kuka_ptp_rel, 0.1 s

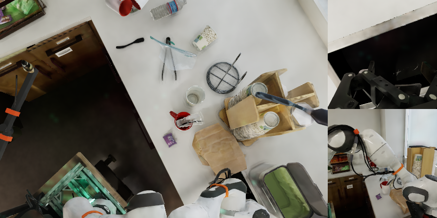R joints -25 38 -15 -104 15 141 -11, 500 -407 24, -1 0 -100, 61 79 0, 88. Camera 425 4 1460, 9 11 -99, 72 -69 -1

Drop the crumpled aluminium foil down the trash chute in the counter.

PTP_REL {A1 0.16, A2 -0.22, A3 -0.18, A4 0.01, A5 -0.21, A6 -0.05, A7 0.14}
GRIP(88.3)
